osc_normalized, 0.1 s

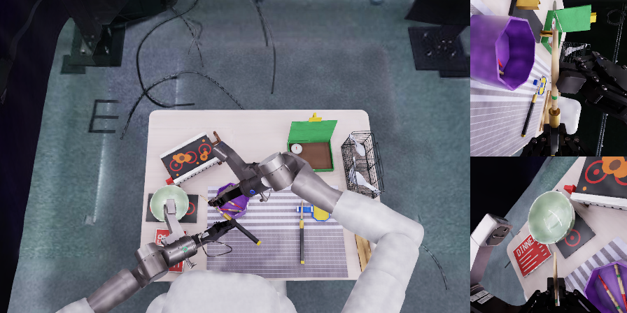R 348 38 150, -14 68 -72, 64 -50 -59, 5. L 284 -21 141, 46 -82 -35, 25 -26 93, 11. Camera 74 -17 1281, 35 -1 -94, -1 -100 1

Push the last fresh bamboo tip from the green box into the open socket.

[-0.014, -0.008, 0.000, 0.000, 0.000, 0.000, 1.00, 0.000, 0.000, 0.000, 0.000, 0.000, 0.000, 1.00]
